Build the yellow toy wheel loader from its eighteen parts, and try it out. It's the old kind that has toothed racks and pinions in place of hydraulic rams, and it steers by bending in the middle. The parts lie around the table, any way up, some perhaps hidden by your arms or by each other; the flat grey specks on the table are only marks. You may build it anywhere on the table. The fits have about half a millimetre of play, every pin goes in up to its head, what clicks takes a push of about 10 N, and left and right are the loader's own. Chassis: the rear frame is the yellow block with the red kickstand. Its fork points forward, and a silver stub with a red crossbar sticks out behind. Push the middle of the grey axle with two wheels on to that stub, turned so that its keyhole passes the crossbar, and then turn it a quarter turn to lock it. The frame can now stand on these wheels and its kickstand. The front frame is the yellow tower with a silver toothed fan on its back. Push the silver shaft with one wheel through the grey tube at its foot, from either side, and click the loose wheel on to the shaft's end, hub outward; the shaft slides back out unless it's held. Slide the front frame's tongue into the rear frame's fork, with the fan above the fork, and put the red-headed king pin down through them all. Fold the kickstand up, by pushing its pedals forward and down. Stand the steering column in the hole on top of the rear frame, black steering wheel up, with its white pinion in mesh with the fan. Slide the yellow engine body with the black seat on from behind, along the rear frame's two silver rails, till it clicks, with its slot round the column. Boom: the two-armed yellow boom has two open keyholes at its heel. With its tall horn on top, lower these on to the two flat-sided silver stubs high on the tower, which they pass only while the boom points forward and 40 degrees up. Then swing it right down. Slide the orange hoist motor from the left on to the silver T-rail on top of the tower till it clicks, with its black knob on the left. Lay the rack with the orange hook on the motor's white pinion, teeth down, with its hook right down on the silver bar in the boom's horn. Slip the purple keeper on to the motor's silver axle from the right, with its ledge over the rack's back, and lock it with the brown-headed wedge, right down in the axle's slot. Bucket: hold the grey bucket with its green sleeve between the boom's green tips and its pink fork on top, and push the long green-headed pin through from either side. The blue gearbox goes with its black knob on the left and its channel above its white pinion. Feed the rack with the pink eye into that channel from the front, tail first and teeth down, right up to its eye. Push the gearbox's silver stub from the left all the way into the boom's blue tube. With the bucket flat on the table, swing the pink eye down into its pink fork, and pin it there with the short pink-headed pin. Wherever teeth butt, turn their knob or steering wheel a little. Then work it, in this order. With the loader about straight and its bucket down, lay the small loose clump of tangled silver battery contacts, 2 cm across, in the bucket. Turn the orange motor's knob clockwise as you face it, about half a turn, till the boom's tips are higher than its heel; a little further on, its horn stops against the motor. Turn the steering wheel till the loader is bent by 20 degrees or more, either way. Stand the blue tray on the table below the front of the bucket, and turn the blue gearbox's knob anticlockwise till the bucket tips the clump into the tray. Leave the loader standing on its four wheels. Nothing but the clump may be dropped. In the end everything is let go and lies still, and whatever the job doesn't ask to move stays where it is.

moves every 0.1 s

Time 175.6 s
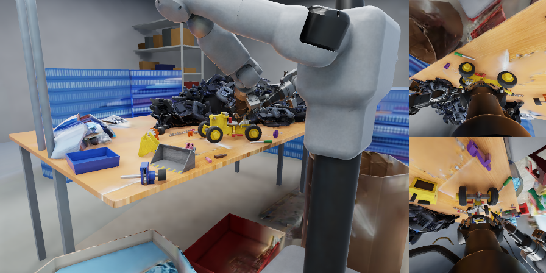C514 R546549554414549484516495401054e694483550 L537557539499571570407525474000e483456428

R503504501500500498515
R501501500500500499505
hold
hold
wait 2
R504499500
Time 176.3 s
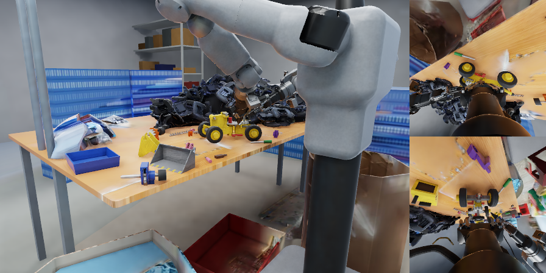C514 R547549555415549484515495401063e694481550 L537557539499571570407525474000e483456428

R508496501
R517493502499500500500
R523489502
R519493503492504500510
R512497502485508501510
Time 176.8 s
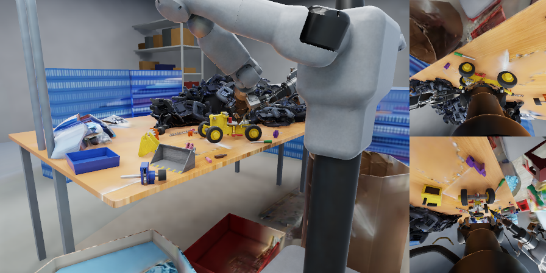C514 R554544556413546484511487401069e697470546 L537557539499571570407525474000e483456428

R510502503483509501507
R509503506483509500500
R508504507483508500500
R507504508484508501500
R507505510484509501500
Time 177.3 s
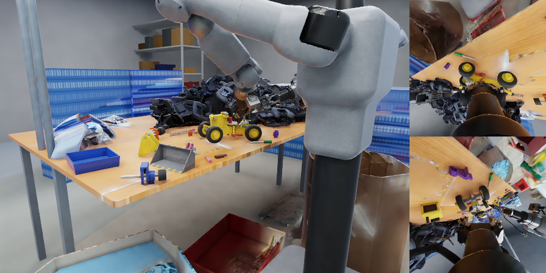C514 R557544558409539484497458409073e697467545 L537557539499571570407525474000e483456428

R506505509483509501500
R506506509483509501500
R506507509484509501500
R505507508483509501500
R505507508483509501500
